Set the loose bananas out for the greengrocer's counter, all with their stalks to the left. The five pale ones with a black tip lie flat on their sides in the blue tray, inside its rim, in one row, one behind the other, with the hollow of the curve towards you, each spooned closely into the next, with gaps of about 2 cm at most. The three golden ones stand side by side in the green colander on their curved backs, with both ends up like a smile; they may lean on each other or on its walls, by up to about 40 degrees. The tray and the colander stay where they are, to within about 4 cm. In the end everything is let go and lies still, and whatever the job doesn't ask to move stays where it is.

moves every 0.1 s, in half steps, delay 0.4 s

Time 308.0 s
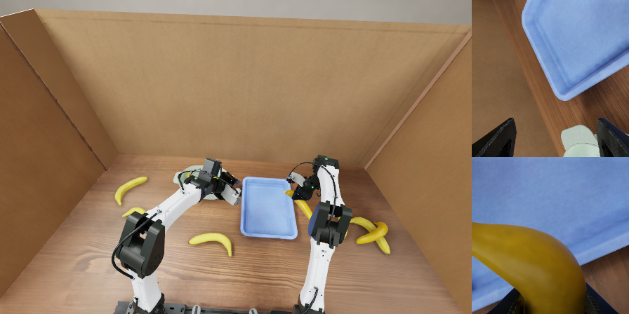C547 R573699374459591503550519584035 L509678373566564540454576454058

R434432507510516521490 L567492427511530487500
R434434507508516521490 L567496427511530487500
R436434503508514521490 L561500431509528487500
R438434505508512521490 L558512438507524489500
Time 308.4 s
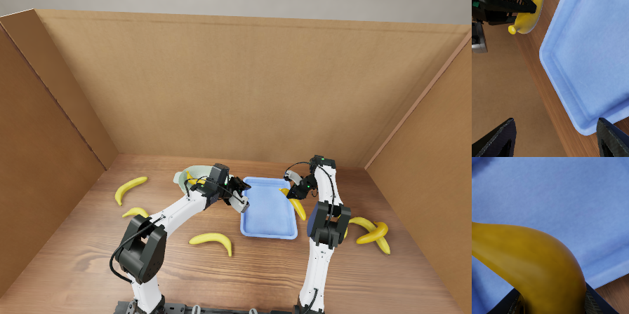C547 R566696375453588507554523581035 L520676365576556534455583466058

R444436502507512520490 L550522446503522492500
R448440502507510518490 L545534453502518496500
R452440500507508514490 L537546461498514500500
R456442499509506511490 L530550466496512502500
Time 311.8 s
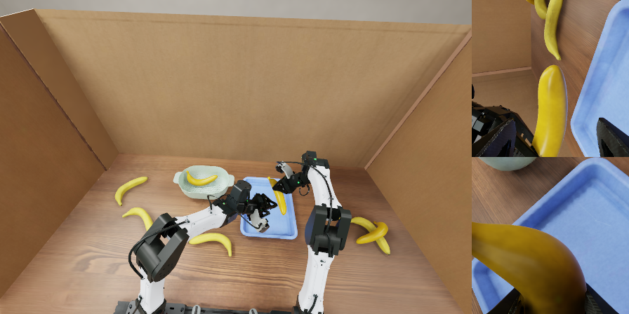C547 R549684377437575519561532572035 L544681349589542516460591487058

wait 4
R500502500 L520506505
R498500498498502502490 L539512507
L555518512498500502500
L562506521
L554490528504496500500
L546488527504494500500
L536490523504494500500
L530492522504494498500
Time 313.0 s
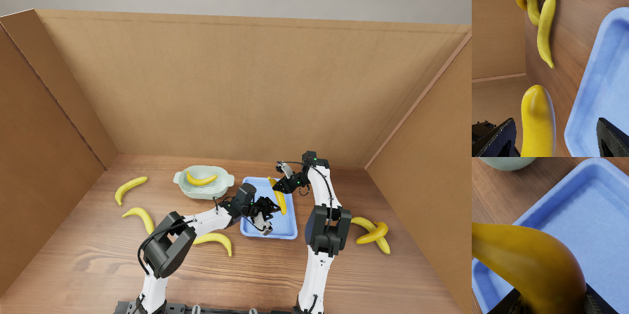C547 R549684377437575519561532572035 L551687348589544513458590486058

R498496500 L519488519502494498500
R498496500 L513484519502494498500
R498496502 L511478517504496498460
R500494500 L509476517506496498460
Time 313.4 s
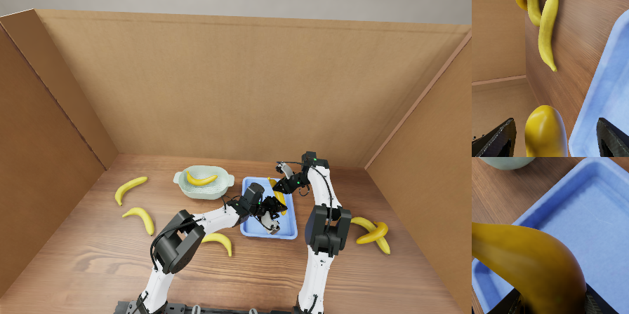C547 R549685377437575519561533572035 L556688350589544513457589487058

R500494502 L507486516504496498463
R500494502 L503494514502496500475
R500494502 L503494512502496500476
R500494502 L503492512502496500476
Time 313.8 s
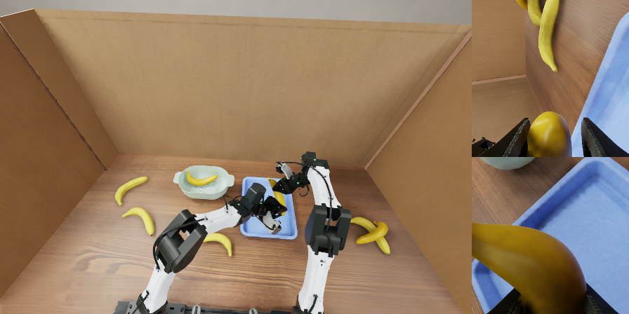C547 R549685377437575519561534571035 L558687350589544514458590487026

R500494500 L503494512
R500494500502498500524 L503492510
R498494500502498500524 L501492510
R498494502502498500520 L499494508
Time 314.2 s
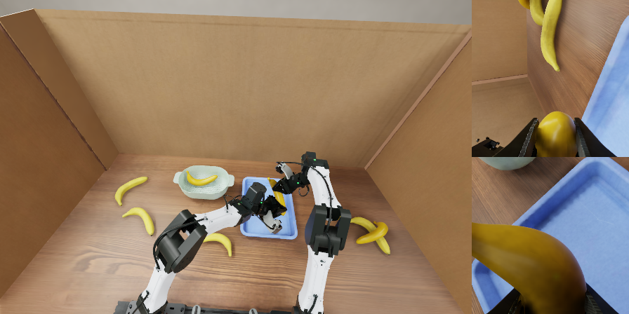C547 R549685377437575519561534571035 L558687350589544514458590487026

R498494502
R498496502 L498500496
R500496504 L498498496
R514486501 L488486501496498500490
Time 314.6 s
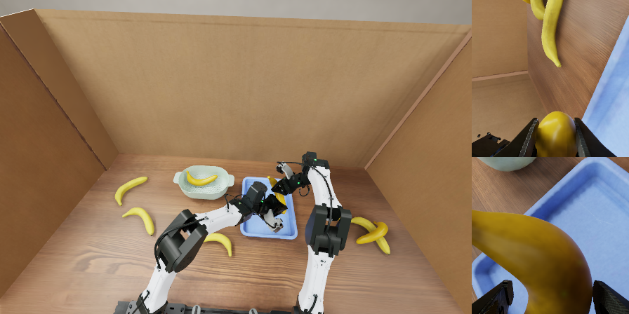C547 R549685377436575519561534571057 L558686352588544517458590487026

R528474500504500498500 L479472508494492500490
R554470494504504496500 L461458517488484503490
R573472485500510494500 L446440532486476503490
R567484489500510494500 L454428533494478498490
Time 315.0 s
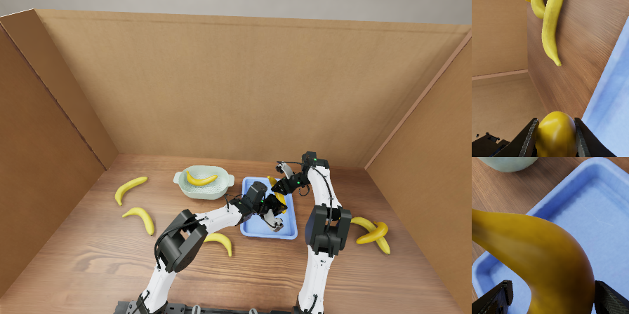C547 R549683377436575519561534572057 L558687352588544517458589486026

R571500489501516488500 L451418542498476494490
R575510480501522484500 L445426542494472498490
R582520466497528480500 L431438545488468501490
R591528457491534481500 L428440553488466501490
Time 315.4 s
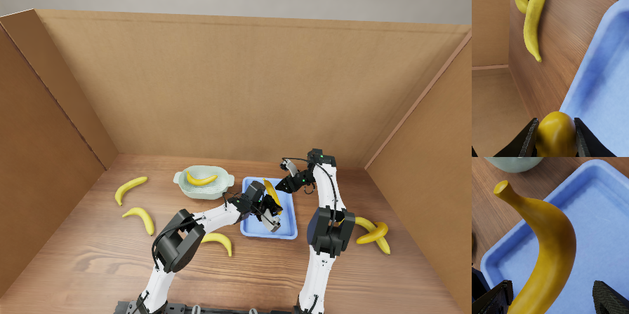C547 R555677375437575520563534570057 L552688354583552519453584472026

R589538457489538481500 L428442553488466501490
R587546455487538481500 L428444551488466501490
R585548454485538483500 L427446550488466501490
R585548454485538483500 L427448550488466501490
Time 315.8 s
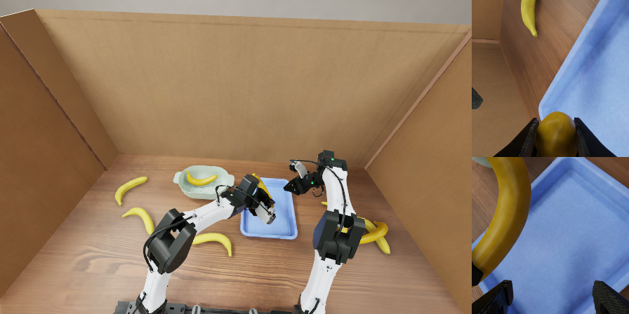C547 R565677372445578529571526565057 L543686360577558525454578458026

R585546456485540483500 L428448551488466503490
R585546454487540483500 L426448552490466503490
R585546454487540481500 L428452551490466503490
R585546452487540483500 L425464550488466503490
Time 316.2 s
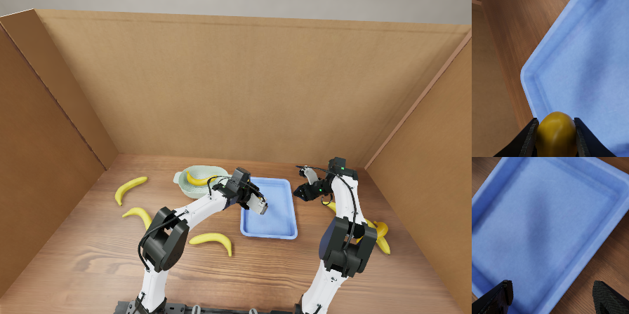C547 R576681368457583536583520552057 L531686367569566530459569441026

R585546452487540483500 L425474550486468505490
R585548450487540483500 L426486552484468505490
R585548450487540483500 L426500554484466507490
R584546448487540483500 L426512552481466509490
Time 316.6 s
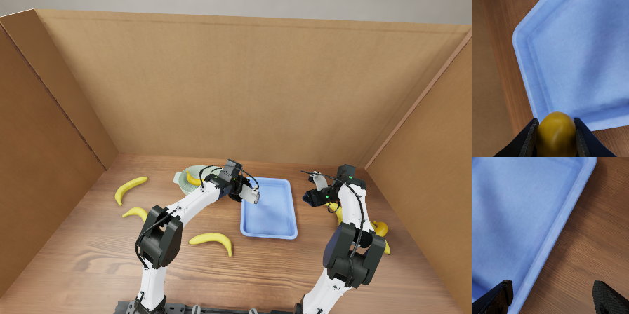C547 R587685363471586541592513537057 L519682374560573534467561428026

R586546447487540483500 L425516548481466509490
R586546445487540483500 L425514550482466507490
R584546446487540483500 L425516550482466507490
R582546444487540483500 L425518550481466509490
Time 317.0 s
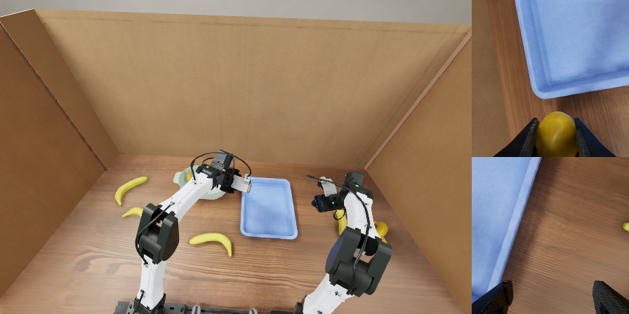C547 R598689359485589544597506522057 L507681381550579536478551417026

R582544444489540483500 L427526548481468509490
R582544442489540483500 L429530547483468509490
R578548444487538485500 L433538543483466509490
R572548447487536487500 L437544539483466509490
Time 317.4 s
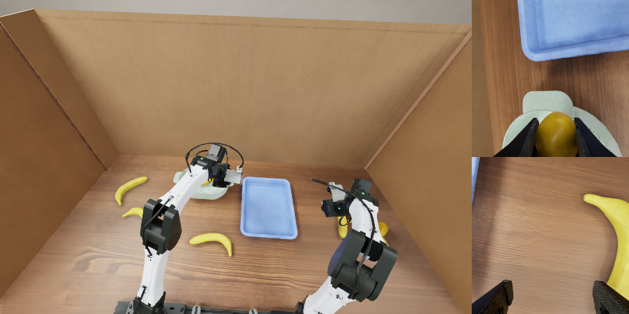C547 R610693355499590544600498506057 L496684388539586534491540409026

R551544456487528491500 L456532527486476507490
R541550459487524493500 L465536521490480505490
R535554463488522495500 L473534516492482505490
R535558463488520497500 L475536514492484505490
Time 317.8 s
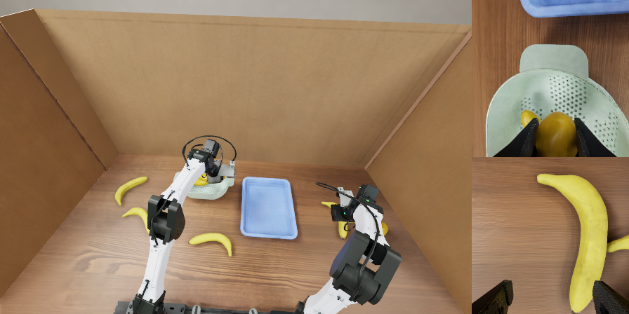C547 R621696351514589543599489491057 L486690395529591529505529405026

R533560463486520499500 L475536514492484505490
R529564464486518501500 L477534510492486505490
R523566464484516503500 L479526508494488504490
R521566464484516503500 L480520507494490504490
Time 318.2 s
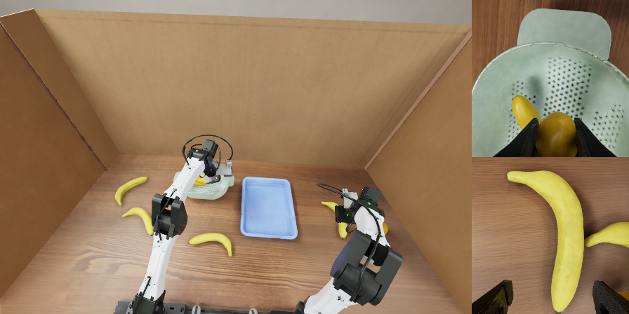C547 R625697350521588542598485484057 L482695397525593527513525404026

R519562464486514503500 L480516505494492502490
R520562466486514503500 L482518507496494502490
R518564467486514503500 L484520505
R516566469486512503500 L488518503
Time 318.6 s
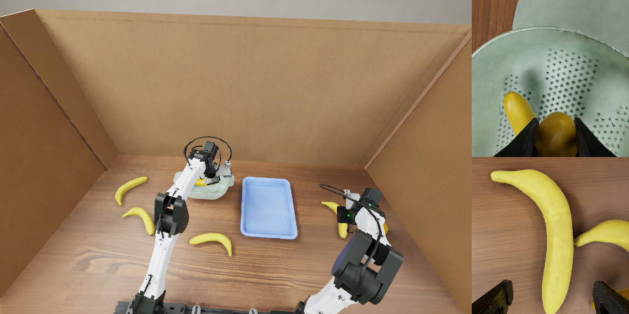C547 R628699350523588541597484481057 L481700398521595525518521404026

R512562467484512503500 L490516503
R509558465484512505500 L488516499
R509554465486512505500 L488516497
R510554467486510505500 L488518497
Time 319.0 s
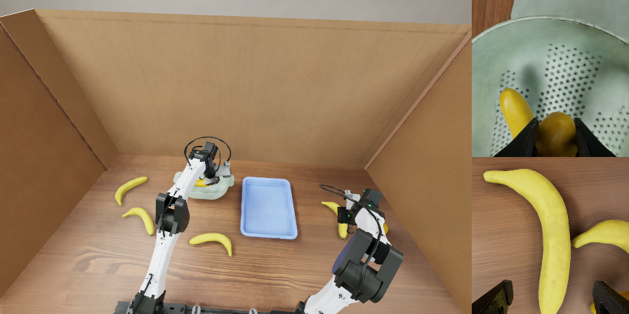C547 R629700350524588542597483480057 L480701399521595525519521404026

R510554467486510505500 L488518495
R508544471488508503500 L490514497
R507524481492506501500 L492508497
R506506494 L496502498
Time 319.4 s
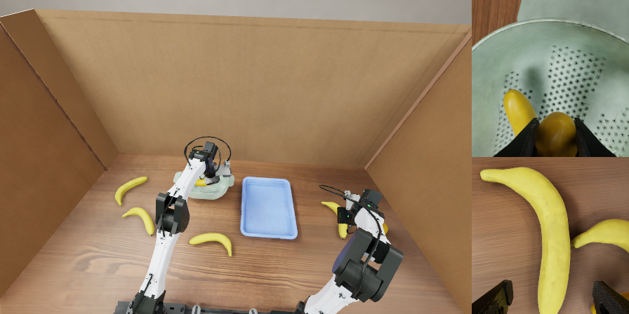C547 R629702350524588541596483479057 L480701399521595525520521404025

hold
hold
hold
hold
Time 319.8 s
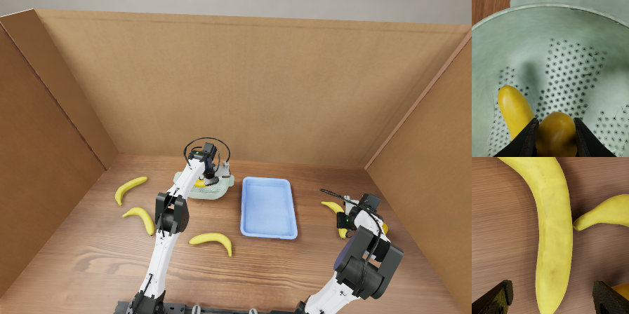C547 R630707346524591535596484477057 L478703399520595523520519404025

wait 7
L500496502
hold
hold
hold
hold
hold
R507518510 L500516500
R511538515500502500500 L500538498
R513554517498504500500 L497552490
R513556517498506500500 L497542484
R511546517 L497514492
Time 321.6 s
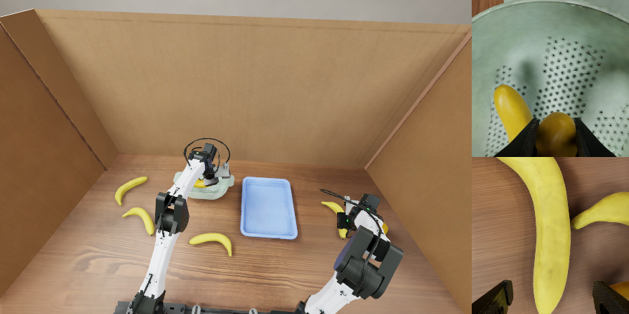C547 R631708346525590535596483476057 L478704400520595524520520404025

R509538517 L500498496
R507524516 L500496500
R507514516 L500496506
R505500516 L499496510
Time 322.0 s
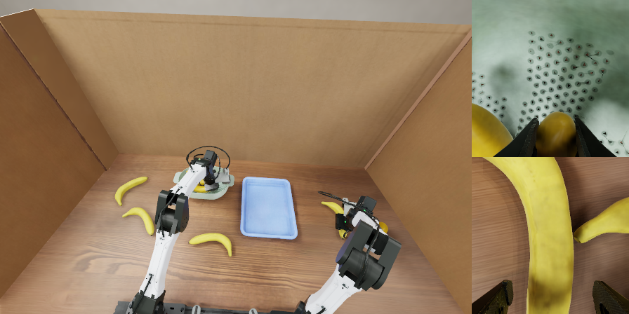C547 R633718349525591533595483475057 L478715399519595523520519404025

R505492516 L499494514
R503492514 L501500514
R503492514 L501514508
R503492510 L500520502
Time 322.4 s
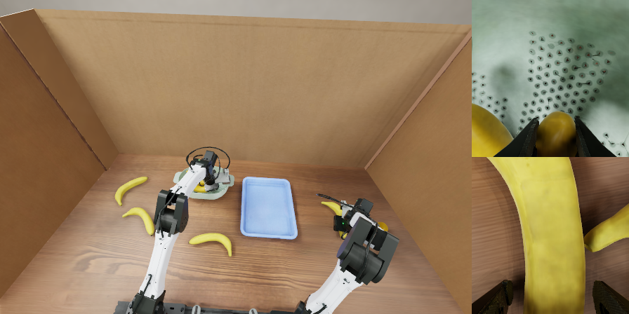C547 R634723349525591532595483474057 L478714399519595523520519404025

R502494506 L500518500
R500496504 L500514502
L500514502
R498498502500500500460 L500512500498500500517
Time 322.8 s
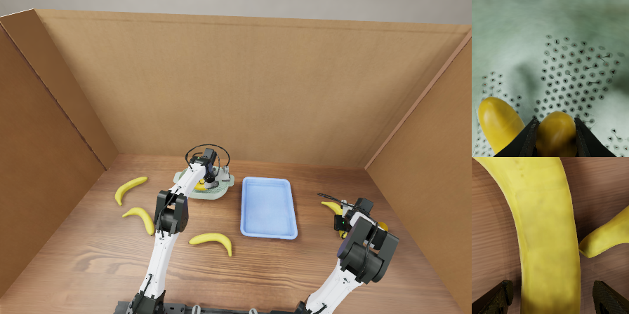C547 R635722350525591533595483474057 L478713401520595525520521404025

R498500502500500500460 L500508500498500500517
R498500502500500500463 L500502500500500500514
R498500502500500500469
R498500502500500500469
